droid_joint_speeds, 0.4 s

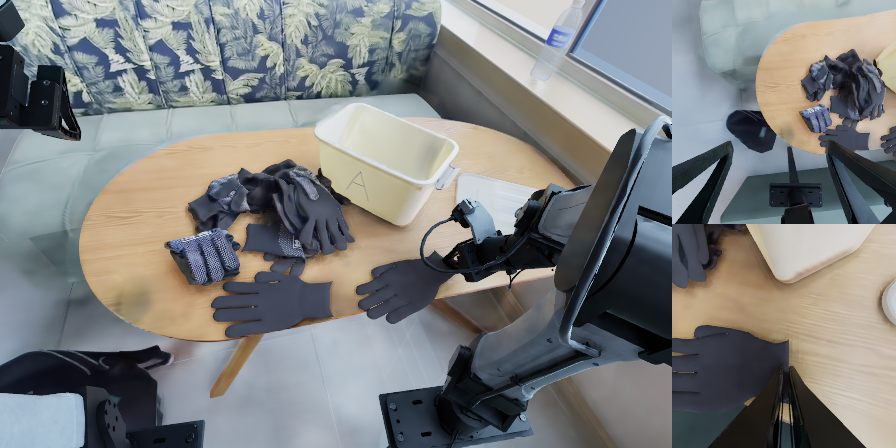R joints -39 83 35 -28 -33 -54, 251 -314 36, 51 30 -81, 37 -92 -11, 9. L joints 13 76 99 -84 5 11, 270 277 319, 49 2 -87, 1 -100 -2, 98. Camera -92 5 544, 66 -16 -74, -15 -99 8

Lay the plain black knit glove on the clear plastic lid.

[-0.20, 0.16, 0.64, -0.61, -0.06, -0.25, 0.97, 0.00, 0.00, 0.00, 0.00, 0.00, 0.00, 0.00]
